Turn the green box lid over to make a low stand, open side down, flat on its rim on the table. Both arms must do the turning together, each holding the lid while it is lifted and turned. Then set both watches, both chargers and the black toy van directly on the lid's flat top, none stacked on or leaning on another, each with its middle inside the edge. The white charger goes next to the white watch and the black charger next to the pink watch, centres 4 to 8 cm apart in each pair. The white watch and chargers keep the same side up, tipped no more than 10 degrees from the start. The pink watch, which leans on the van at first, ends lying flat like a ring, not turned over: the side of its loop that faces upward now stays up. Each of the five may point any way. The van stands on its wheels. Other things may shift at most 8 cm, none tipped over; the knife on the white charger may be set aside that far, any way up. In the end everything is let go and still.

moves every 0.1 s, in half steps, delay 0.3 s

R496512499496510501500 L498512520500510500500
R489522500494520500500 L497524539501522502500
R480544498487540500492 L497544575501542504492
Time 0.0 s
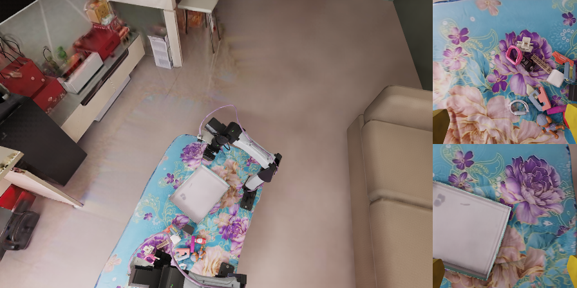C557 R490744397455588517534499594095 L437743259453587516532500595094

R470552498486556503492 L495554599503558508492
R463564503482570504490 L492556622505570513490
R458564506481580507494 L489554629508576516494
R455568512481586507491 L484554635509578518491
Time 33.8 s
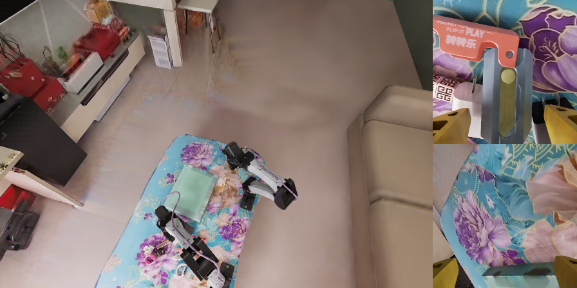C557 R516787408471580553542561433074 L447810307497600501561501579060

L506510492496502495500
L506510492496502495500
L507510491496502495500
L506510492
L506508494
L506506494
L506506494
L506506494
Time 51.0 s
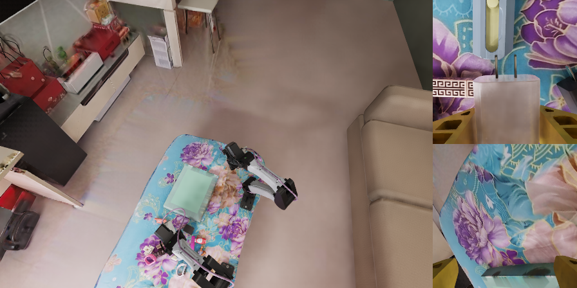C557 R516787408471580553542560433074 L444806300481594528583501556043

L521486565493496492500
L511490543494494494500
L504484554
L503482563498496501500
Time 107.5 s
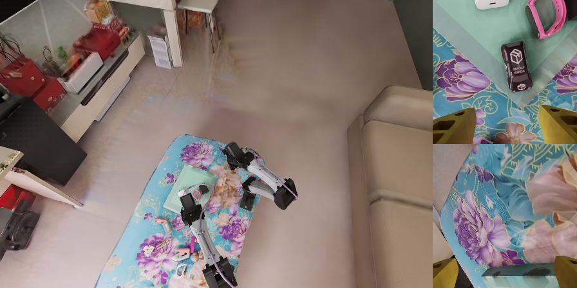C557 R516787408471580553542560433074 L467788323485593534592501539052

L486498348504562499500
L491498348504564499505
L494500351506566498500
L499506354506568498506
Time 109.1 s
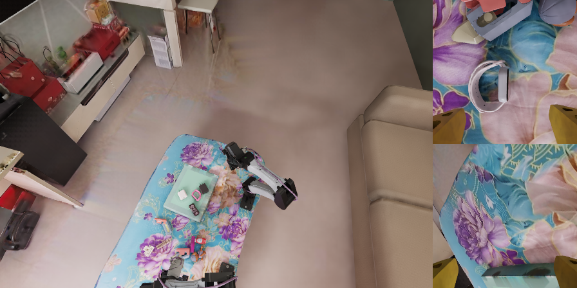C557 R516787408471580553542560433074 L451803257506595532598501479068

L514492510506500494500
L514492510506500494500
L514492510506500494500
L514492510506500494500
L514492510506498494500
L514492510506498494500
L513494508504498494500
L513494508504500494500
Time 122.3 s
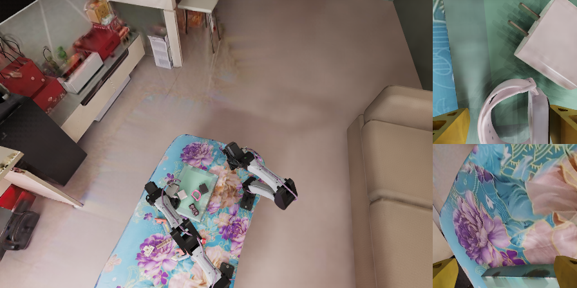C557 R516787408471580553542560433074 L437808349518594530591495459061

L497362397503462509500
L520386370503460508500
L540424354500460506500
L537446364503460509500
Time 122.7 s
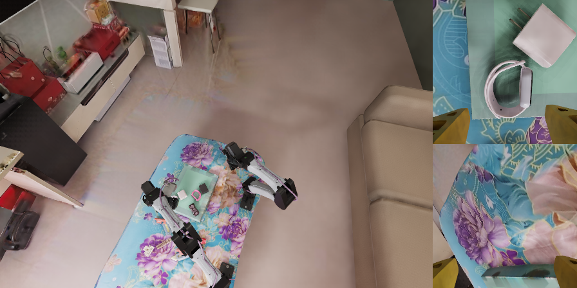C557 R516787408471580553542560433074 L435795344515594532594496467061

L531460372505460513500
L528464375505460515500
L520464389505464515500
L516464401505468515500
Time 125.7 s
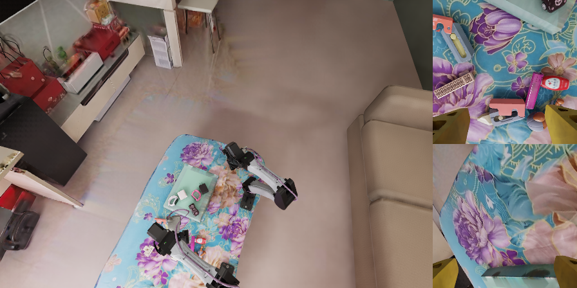C557 R516787408471580553542560433074 L453781298500594533600496509061

L492488496503498508500
L492488496503498508500
L492490496503498508500
L492490496500498506500
L493490498500498506500
L493492498
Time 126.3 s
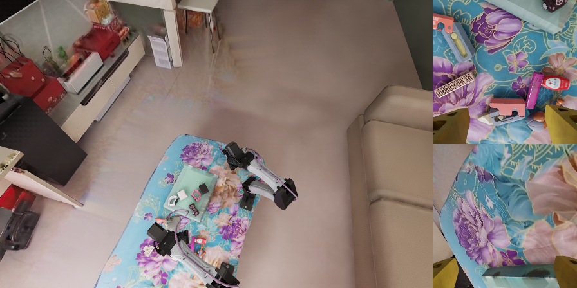C557 R516787408471580553542560433074 L453781297500594534599497510061

L493492498
L494492500
L494492500
L494492500
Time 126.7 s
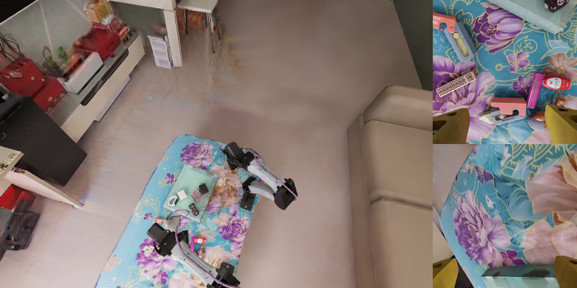C557 R516787408471580553542560433074 L452781297499594534599498510061

L494492500
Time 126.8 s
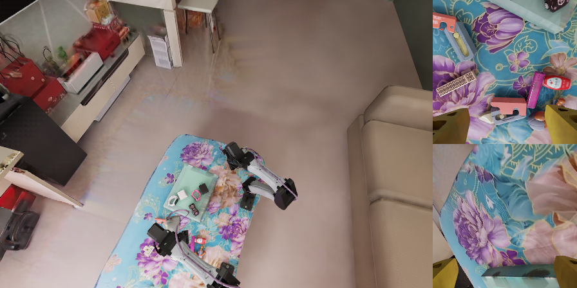C557 R516787408471580553542560433074 L452781297499594533599498510061

done
